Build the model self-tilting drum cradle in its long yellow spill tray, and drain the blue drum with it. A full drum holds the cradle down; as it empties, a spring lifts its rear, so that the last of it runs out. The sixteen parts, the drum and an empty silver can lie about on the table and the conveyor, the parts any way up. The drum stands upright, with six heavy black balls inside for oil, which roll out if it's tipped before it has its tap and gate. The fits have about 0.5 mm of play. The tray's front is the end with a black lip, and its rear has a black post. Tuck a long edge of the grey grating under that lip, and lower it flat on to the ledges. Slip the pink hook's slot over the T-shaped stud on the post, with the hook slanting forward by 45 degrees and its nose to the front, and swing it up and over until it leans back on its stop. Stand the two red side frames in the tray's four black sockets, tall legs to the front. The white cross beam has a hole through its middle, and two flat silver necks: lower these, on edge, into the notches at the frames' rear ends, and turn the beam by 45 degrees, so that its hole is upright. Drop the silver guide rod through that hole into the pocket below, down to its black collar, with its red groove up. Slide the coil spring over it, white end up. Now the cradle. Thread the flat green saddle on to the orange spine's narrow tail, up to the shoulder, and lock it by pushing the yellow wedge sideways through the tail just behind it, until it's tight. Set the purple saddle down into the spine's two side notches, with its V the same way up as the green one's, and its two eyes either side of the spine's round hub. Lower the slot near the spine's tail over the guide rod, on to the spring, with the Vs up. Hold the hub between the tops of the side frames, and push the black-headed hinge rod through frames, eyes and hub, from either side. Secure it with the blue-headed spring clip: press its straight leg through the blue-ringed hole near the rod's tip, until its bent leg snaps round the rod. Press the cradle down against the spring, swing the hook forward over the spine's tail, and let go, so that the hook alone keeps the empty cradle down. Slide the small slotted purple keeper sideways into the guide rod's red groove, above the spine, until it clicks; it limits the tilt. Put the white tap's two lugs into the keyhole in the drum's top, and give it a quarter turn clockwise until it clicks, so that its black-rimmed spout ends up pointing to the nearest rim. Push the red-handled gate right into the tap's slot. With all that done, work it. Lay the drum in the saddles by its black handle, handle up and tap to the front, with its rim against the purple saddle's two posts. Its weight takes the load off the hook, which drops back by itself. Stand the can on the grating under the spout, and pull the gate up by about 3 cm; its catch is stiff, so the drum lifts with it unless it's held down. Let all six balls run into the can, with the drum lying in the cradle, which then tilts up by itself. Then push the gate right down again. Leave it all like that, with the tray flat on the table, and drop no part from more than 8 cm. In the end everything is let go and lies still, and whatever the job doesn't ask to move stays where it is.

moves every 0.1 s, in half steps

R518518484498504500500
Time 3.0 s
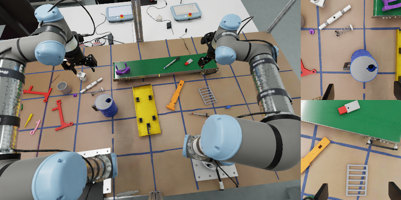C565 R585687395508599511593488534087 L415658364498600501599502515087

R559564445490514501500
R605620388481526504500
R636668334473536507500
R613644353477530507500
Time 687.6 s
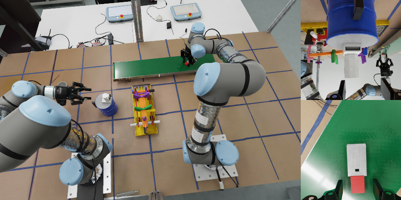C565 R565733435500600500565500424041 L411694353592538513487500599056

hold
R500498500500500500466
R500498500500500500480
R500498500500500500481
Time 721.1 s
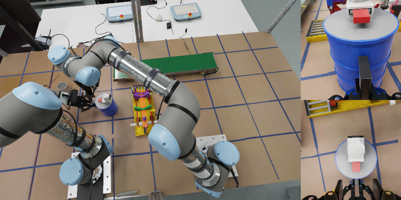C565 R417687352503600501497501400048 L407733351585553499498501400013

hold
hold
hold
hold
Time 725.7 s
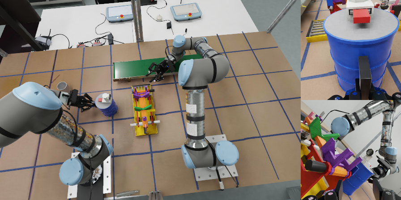C565 R492714390426499433454428552048 L407733351585553499498501400013

R500506500
hold
hold
hold
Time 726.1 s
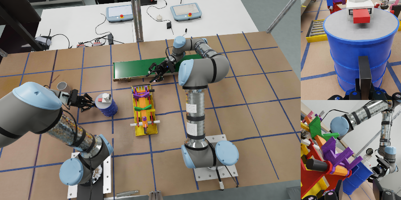C565 R493715390426498433455428553048 L407733351585553499498501400013

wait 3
L502490500501500510490
L506480499500500520490
L508472499501500526490
L512466500500500534490
L514462500501500538490
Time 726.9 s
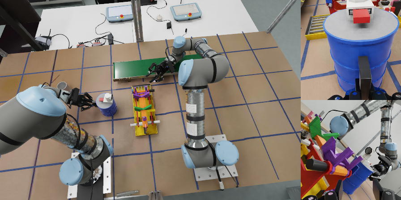C565 R492715390426498433454428553048 L407730351579561498498501400013

L514464500501500536490
L516464500501500540490
L518462500501500542490
L516468500501500538490
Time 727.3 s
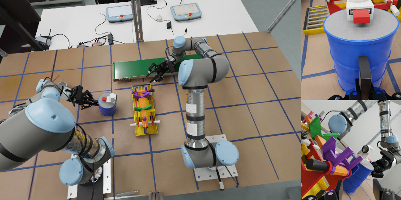C565 R492715390426498433454428553048 L409726351569572498497500400013

L518466500501500540490
L520466500502500545490
L516472500501500536490
L520472500503500541490
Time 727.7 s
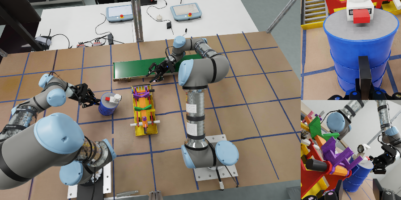C565 R492715390426498433454428553048 L411722351554584499497500400013

L522472501502498545490
L524472499502498551490
L526472499501498555490
L528474499503500557490
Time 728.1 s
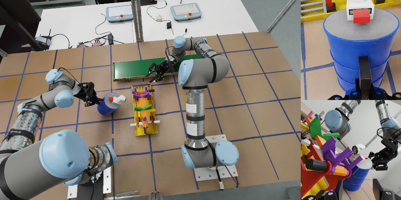C565 R492715390426498433454428553048 L414719351539592499497500400013

L530476500503500557490
L530474502503500557490
L532472502503500557490
L524476503502500545490
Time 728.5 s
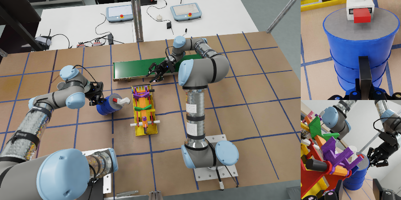C565 R492715390426498433454428553048 L418717350514599499497499400013

L518468504502500532490
L512462503503500521490
L508456503502500512490
L506452503501500508490
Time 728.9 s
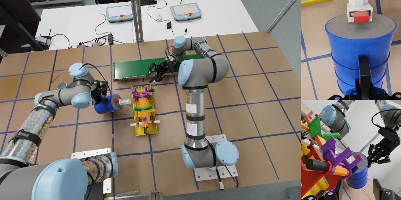C565 R492715390426498433454428553048 L419713351503600500497500400013

L504450502
L504448502
L502448500501500504490
L502460500
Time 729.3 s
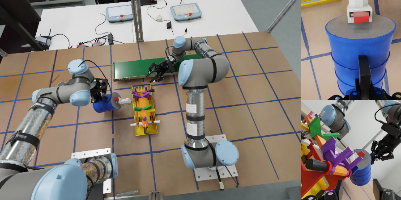C565 R492715390426498433454428553048 L420708351501600500497500400013

L502470500
L502482502
L502490502
L502494502
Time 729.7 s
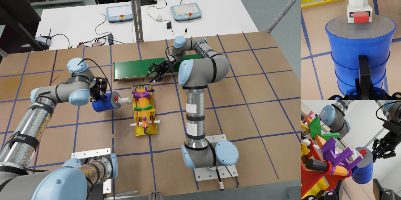C565 R492715390426498433454428553048 L420705351500600500497500400013

L500496502
L500496502
hold
hold
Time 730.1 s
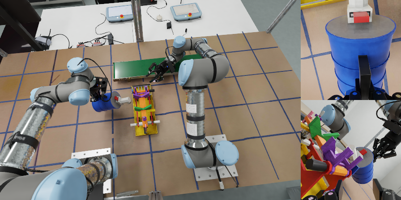C565 R492715390426498433454428553048 L420704351500600500497500400013

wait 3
L500496498498496500490
L499480494496488501490
L498454488492476503490
L497426479487462504490
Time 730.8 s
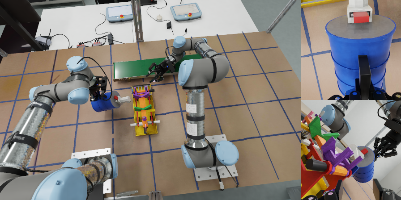C565 R492715390426498433454428553048 L420702350499600499502499400013

L496396467485450508490
L496372455482440512490
L497354441480432514490
L497344431480430518490
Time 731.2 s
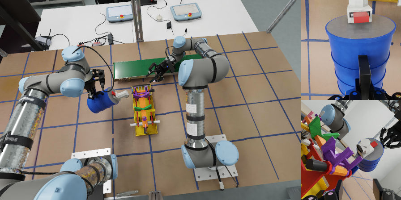C565 R492715390426498433454428553048 L419688346497600491525492404013

L497344423482430518490
L496354421484436518490
L497374427486446518490
L497404441490460515490
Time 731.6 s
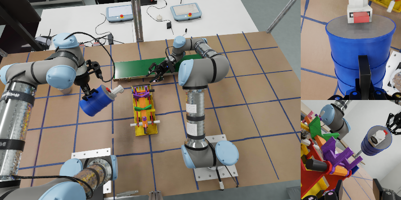C565 R492715390426498433454428553048 L419670337493598483551489415013

L499436460493474509490
L499464476497484506490
L500482488498492504490
L499492494
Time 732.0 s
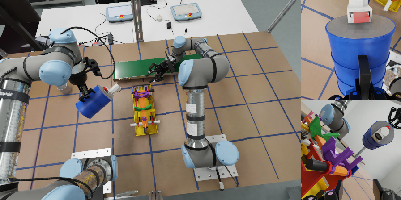C565 R492715390426498433454428553048 L419664333491598480558489419013

L500496498
hold
hold
hold
